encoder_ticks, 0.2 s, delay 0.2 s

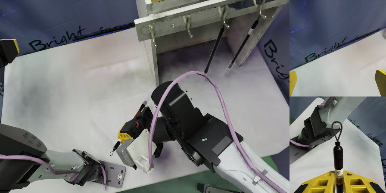R joints 53 75 52 -18 -47 -75, 105 116 210, -29 85 -44, 60 52 61, 8. L joints 63 91 93 -60 49 49, 277 498 292, 83 -4 -56, -3 -100 3, 94. Camera 55 -4 713, 31 17 -94, 22 -97 -10
2656,2897,2642,1839,1510,1195,8,2768,3089,3112,1360,2609,2604,94

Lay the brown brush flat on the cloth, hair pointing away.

2699,3023,2771,1565,1571,890,0,2768,3089,3112,1360,2609,2604,94
